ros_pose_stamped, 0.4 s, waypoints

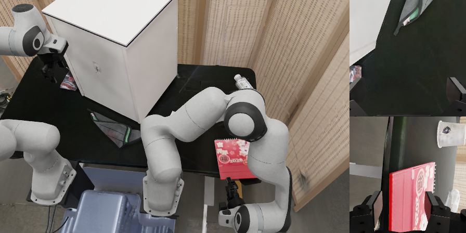R 1 -539 42, 88 19 -43, 43 8 90, 45. L 331 243 324, 2 0 -100, -100 3 -2, 85. Camera -442 -343 1200, 56 5 -83, 9 -100 0
right_pose: {position: {x: 0.0007, y: -0.5391, z: 0.0424}, orientation: {x: 0.534, y: 0.657, z: 0.417, w: 0.331}}
right_gripper: {position: 0.0449}
left_pose: {position: {x: 0.3315, y: 0.2426, z: 0.3244}, orientation: {x: -0.695, y: 0.719, z: -0.007, w: 0.006}}
left_gripper: {position: 0.0850}

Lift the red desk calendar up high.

right_pose: {position: {x: 0.0316, y: -0.5360, z: 0.0240}, orientation: {x: 0.533, y: 0.654, z: 0.415, w: 0.339}}
right_gripper: {position: 0.0450}
